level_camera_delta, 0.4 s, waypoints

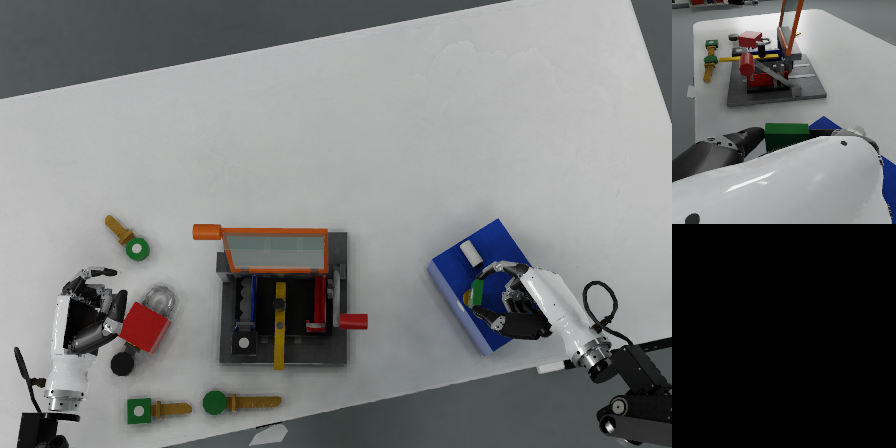R 198 1158 201, -90 41 14, 15 0 99, 35, tips -19 114 202, -19 173 220, -32 110 174, -53 115 167, -72 125 156. L -288 1091 203, 67 -49 56, -52 24 82, 26, tips 30 115 189, 33 176 200, 39 126 148, 60 131 142, 81 134 135. Camera 1276, 0 97 25, 100 0 0

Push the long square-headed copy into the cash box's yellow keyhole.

R501501499499501500521t500497501i502508499m500500500 L500500500500500500505t500501500i500500500
